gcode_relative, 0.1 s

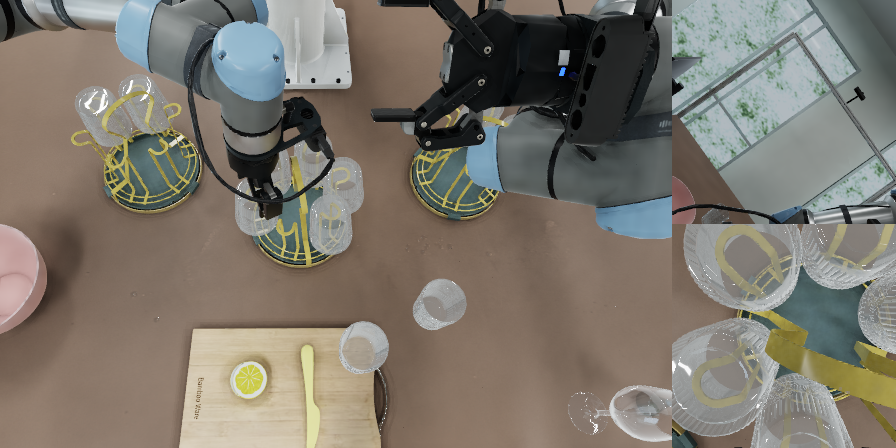R 484 -87 161, 1 -9 -100, 90 44 -3, 80. L 565 53 542, -2 -100 -1, -57 0 82, 88. Camera 834 -16 815, -40 9 -91, 7 100 7

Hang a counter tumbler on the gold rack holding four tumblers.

T1 G91 G1 X-0.4 Y-0.4 Z5.6 A0.0 B0.0 C0.0 S79.0
T2 G91 G1 X0.0 Y0.0 Z0.0 A0.0 B0.0 C0.0 S87.5
